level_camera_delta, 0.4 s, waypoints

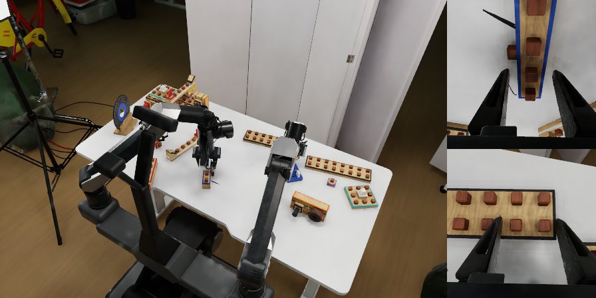R 293 1013 1062, 27 64 72, 94 0 -35, 60. L -66 999 946, 0 100 -2, -100 0 4, 53. Camera 1042, 0 69 72, 100 0 0

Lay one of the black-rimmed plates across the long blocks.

R500499501500500500501 L500486501500499500501
